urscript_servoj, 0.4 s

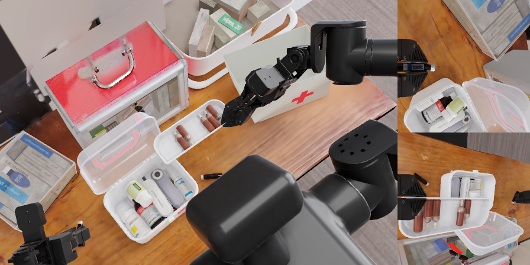R joints -52 -103 67 -136 -41 11 45, 325 -215 241, 14 61 -78, 99 -2 17, 2. L joints 9 105 -9 -135 111 33 15, 342 226 170, 29 -35 -89, -47 -87 19, 15. Camera -32 158 1305, 32 -25 -91, -62 -79 0
servoj([-0.9118, -1.7963, 1.1711, -2.3781, -0.7227, 0.1841, 0.7843]) # right
rq_move(250) # right
servoj([0.1587, 1.8264, -0.1546, -2.3536, 1.9360, 0.5754, 0.2569]) # left
rq_move(219) # left

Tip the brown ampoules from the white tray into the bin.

servoj([-0.8382, -1.8791, 1.1459, -2.2633, -0.7320, 0.0244, 0.8437]) # right
rq_move(255) # right
rq_move(254) # left
